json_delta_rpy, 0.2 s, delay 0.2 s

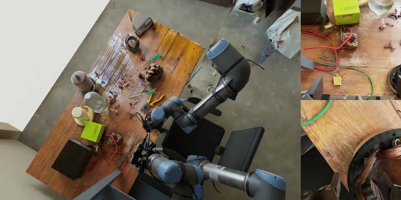R 352 116 47, -5 9 -99, 80 -60 -9, 50. L 371 307 425, 49 0 -87, 0 -100 0, 88. Camera 326 250 1440, 10 -20 -98, -90 -44 -1

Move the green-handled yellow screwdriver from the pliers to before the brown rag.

{"right": {"position": {"x": 15.2, "y": -20.9, "z": 24.6}, "rotation": {"roll": -0.7, "pitch": -0.3, "yaw": -2.0}}}
